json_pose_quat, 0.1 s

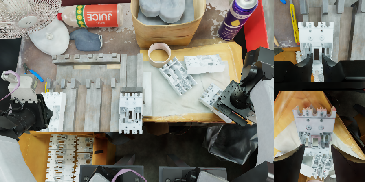R 259 -235 73, -12 -15 -98, -77 64 0, 58. L 213 338 129, 55 -1 -83, -1 -100 0, 20. Camera 144 8 706, 23 7 -97, 1 -100 -7
{"right": {"position": [0.259, -0.235, 0.073], "rotation": [0.087, 0.423, -0.901, 0.042], "gripper": 0.058}, "left": {"position": [0.213, 0.338, 0.129], "rotation": [0.002, 0.957, -0.003, 0.289], "gripper": 0.020}}

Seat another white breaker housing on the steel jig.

{"right": {"position": [0.260, -0.238, 0.066], "rotation": [0.089, 0.417, -0.904, 0.040]}, "left": {"position": [0.215, 0.338, 0.122], "rotation": [0.003, 0.958, -0.002, 0.288], "gripper": 0.000}}
